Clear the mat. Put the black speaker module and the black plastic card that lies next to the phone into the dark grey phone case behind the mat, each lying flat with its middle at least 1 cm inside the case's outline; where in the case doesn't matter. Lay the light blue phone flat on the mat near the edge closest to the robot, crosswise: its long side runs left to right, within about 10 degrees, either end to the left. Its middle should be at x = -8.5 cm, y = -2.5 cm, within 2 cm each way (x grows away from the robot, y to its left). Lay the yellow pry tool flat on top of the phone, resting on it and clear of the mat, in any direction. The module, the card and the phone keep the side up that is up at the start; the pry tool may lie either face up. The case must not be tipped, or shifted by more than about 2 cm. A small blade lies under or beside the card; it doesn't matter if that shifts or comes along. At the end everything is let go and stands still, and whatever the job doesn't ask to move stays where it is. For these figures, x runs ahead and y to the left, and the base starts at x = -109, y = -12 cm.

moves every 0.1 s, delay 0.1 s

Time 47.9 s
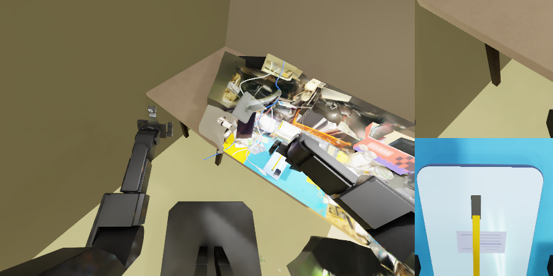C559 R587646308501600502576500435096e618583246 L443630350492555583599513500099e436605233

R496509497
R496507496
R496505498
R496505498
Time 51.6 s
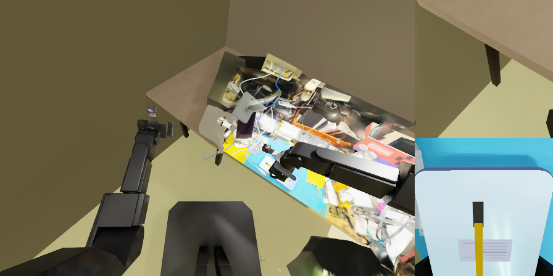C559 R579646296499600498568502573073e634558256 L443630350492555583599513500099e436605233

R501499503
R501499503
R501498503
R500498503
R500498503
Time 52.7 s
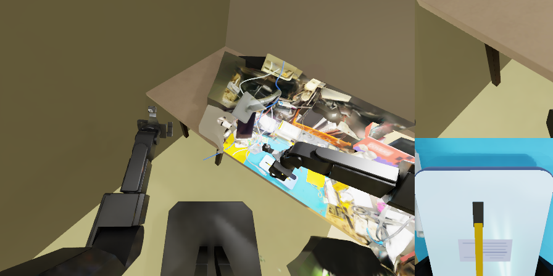C559 R579645297499600499567501574073e634559257 L443630350492555583599513500099e436605233

R501508506
R500510503
R500507500
R500504499
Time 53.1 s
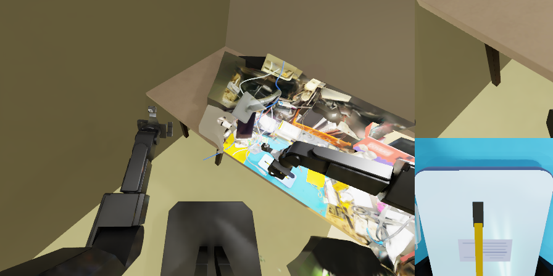C559 R579648299499600500567501574074e633559258 L443630350492555583599513500099e436605233

R500503499500500500517
R500502499500500500517
R500501499500500500513
hold
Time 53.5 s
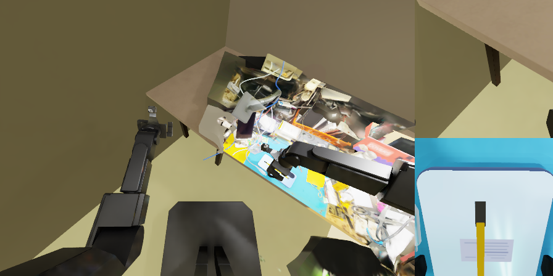C559 R579648299499600500566501575088e633560258 L443630350492555583599513500099e436605233

R501494499
R501486499
R502467494
R504450490
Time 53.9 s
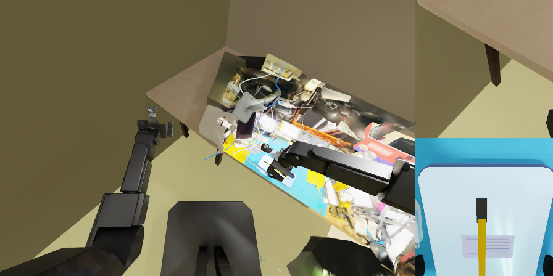C559 R579646297500600499567501575089e634558257 L443630350492555583599513500099e436605233

R512448476
R514455460
R514468450
R511477450
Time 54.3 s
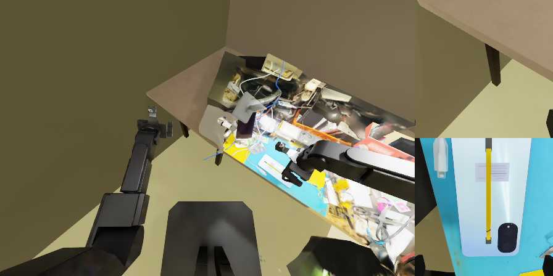C559 R585629288501600502567498574089e642545249 L443630350492555583599513500099e436605233

R506484467
R505488476
R501493488
R500496491
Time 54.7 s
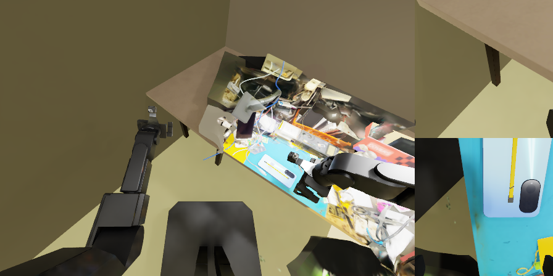C559 R588624277499600501567499574089e646536243 L443630350492555583599513500099e436605233

R500497495
R500498495
R500498495
R500498496
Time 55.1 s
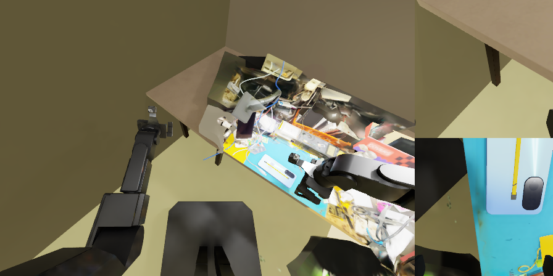C559 R588623277499600501567500575089e646535243 L443630350492555583599513500099e436605233

R500499498
hold
hold
hold
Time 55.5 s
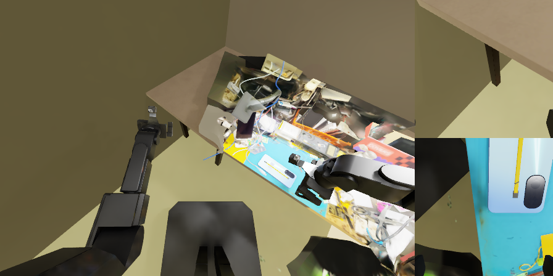C559 R588623277499600501566500575089e646535243 L443630350492555583599513500099e436605233

hold
hold
hold
hold
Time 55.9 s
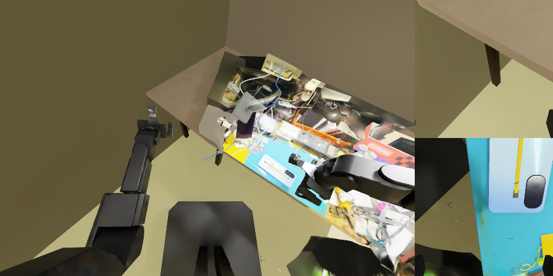C559 R588623276499600501567500575089e646535243 L443630350492555583599513500099e436605233

hold
hold
hold
hold
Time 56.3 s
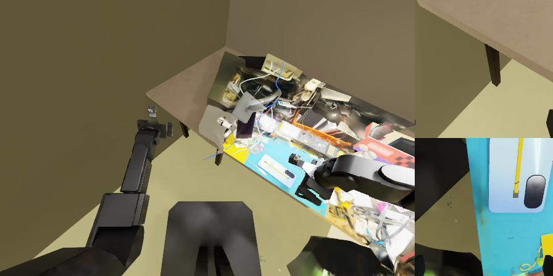C559 R588623276499600501567500575089e646535243 L443630350492555583599513500099e436605233

hold
hold
hold
hold
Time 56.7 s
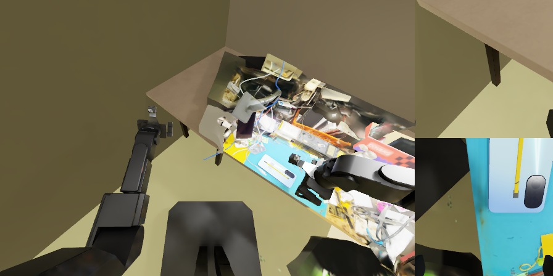C559 R588623276499600501567500575089e646535243 L443630350492555583599513500099e436605233

done
